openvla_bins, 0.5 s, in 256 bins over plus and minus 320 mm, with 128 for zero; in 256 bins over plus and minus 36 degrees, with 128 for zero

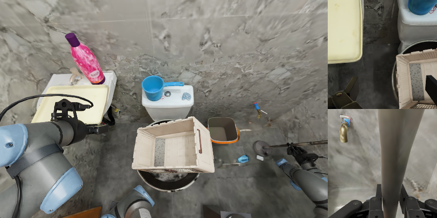R 1039 291 1103, 2 -66 75, 100 -6 -7, 25. L -277 71 556, 8 0 100, 100 2 -8, 87. Camera 1538, -3 -49 -87

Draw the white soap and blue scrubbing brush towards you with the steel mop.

126 114 106 129 129 128 0 128 128 128 128 128 128 255
